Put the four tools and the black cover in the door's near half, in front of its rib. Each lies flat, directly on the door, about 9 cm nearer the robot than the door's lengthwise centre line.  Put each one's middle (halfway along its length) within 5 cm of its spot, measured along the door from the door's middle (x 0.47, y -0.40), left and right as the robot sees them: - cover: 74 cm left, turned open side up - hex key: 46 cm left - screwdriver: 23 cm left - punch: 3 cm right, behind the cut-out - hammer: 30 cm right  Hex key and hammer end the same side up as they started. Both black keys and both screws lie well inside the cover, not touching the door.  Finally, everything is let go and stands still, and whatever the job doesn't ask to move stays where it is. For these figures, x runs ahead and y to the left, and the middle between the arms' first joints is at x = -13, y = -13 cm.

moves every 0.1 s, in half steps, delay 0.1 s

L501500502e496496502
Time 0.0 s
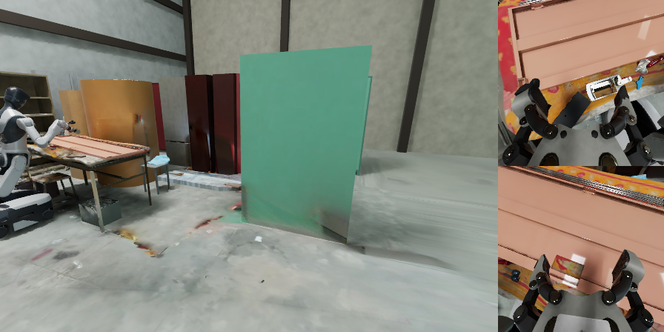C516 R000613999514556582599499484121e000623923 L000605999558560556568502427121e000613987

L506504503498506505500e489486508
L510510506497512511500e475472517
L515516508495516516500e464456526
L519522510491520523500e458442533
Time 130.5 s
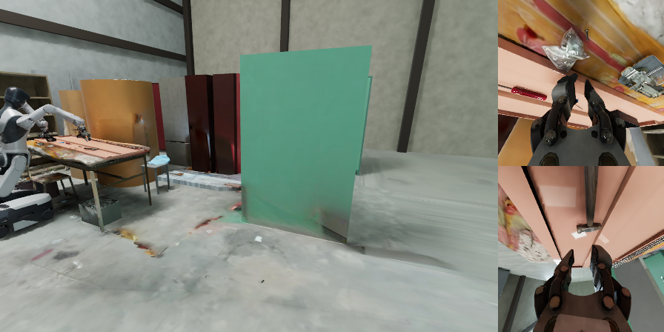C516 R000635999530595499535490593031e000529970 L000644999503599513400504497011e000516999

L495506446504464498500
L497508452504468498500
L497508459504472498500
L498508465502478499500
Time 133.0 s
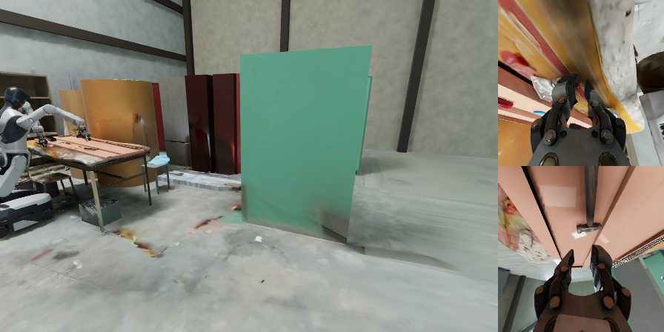C516 R000635999530595499535490593031e000529970 L000659999499598519412508453011e000523999

L501506502500500500489
L503502501500500500489
hold
hold
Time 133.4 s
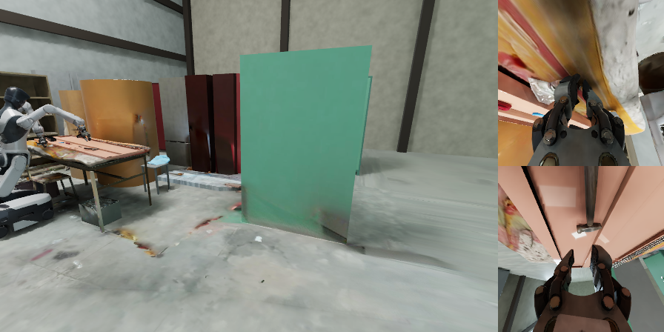C516 R000635999530595499535490593031e000529970 L000660999499598519412509453004e000524999

hold
L502480499
L501456497
L504442498
L504440498
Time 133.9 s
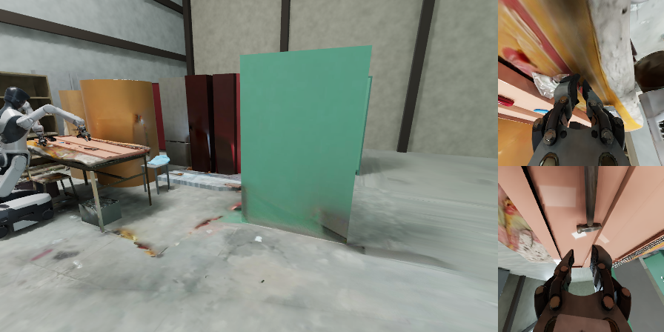C516 R000635999530595499535490593031e000529970 L000655999499598519412508453004e000521999

L503464501
L503486501
hold
hold
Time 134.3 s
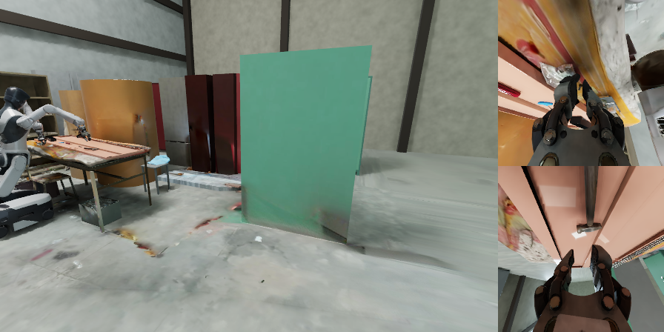C516 R000635999530595499535490593031e000529970 L000649999499598519412508453004e000515999

hold
L487490523501500502497
L472480546502498504497
L468474564
L469474566503496501497
L466474565504496503497
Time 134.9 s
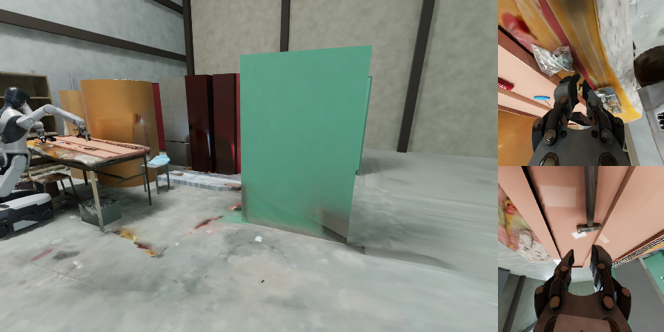C516 R000635999530595499535490593031e000529970 L000645999497598519412506453004e000513999

L468476564505496502497
L469478566505496502497
L466480565
L465482568504496503497e464502510
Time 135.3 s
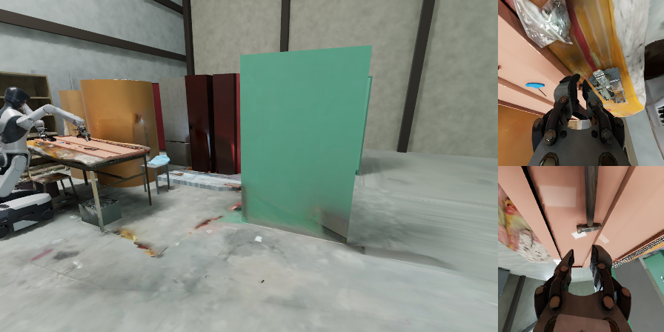C516 R000635999530595499535490593031e000529970 L000641999495598521413506451004e000511999

L464482566504494503497
L466486565
L463488564502496504497
L463490567505496504497
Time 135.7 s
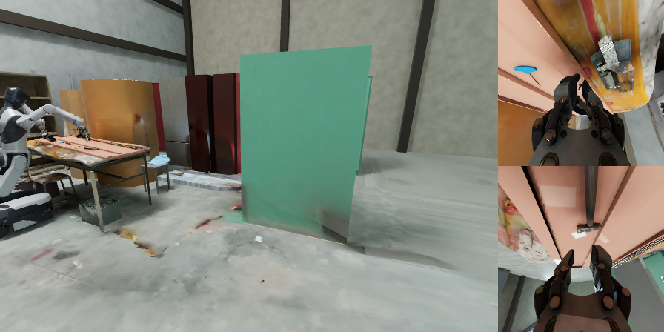C516 R000635999530595499535490593031e000529970 L000638999492597522414505449004e000512999

L464492566504496503497
L461492563
L462492565502496504497
L462494565503496505497
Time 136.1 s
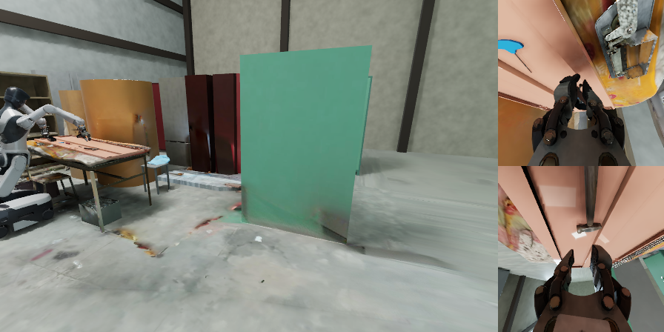C516 R000635999530595499535490593031e000529970 L000636999490597523415504448004e000514999

L463494564504496503497
L461496563504496503497
L459496564502496504497
L462496565502496504497
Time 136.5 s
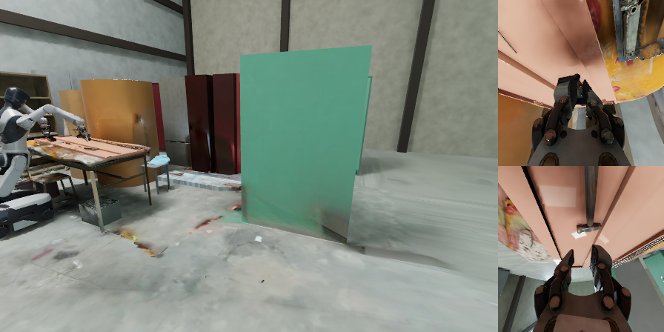C516 R000635999530595499535490593031e000529970 L000634999487596525416503446004e000517999

L460496566502496504497
L461500563503496505497
L459500564505496504497
L461502563
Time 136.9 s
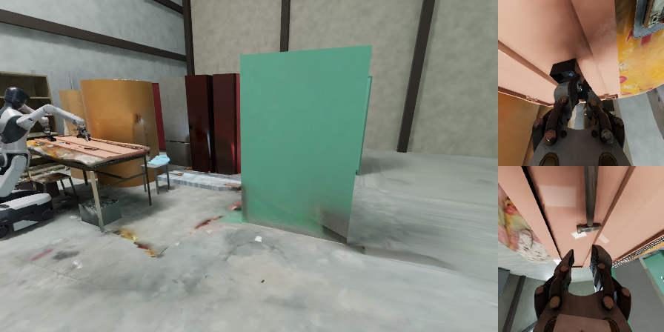C516 R000635999530595499535490593031e000529970 L000633999484595526417501444004e000522999

L459504564502496504497
L459506564503496505497e521540523
L459508564503496505497e521544523
L459510564503498505497
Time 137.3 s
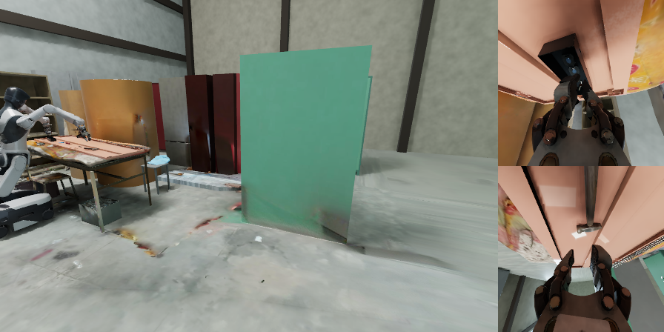C516 R000635999530595499535490593031e000529970 L000634999482595526419501442004e000529999

L459512564503498505497
L462518561
L464522557503498505497
L474518536
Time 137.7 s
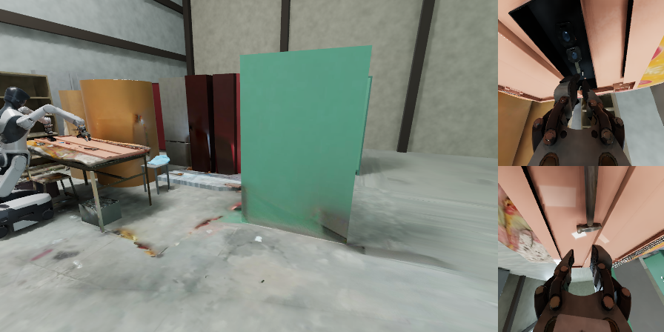C516 R000635999530595499535490593031e000529970 L000636999480594527419500441004e000540999

L486526516
L493534508
L496538505
L497530506
